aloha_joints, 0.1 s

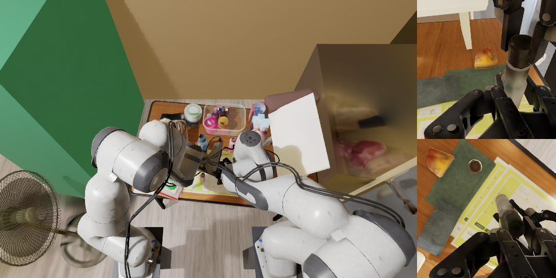R joints 12 -27 20 -167 12 141 -10, 285 -142 153, 0 -1 -100, -50 87 -1, 25. L joints -26 21 -10 -140 -102 122 -21, 288 -141 95, -24 -89 -40, -97 26 0, 30. Camera -92 5 1207, 47 -1 -88, -1 -100 1
[-0.462, 0.373, -0.167, -2.444, -1.772, 2.132, -0.362, 0.34, 0.216, -0.477, 0.352, -2.913, 0.216, 2.452, -0.178, 0.28]

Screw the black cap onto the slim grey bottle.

[-0.464, 0.374, -0.168, -2.446, -1.774, 2.134, -0.357, 0.00, 0.167, -0.474, 0.407, -2.926, 0.266, 2.471, 0.082, 0.00]
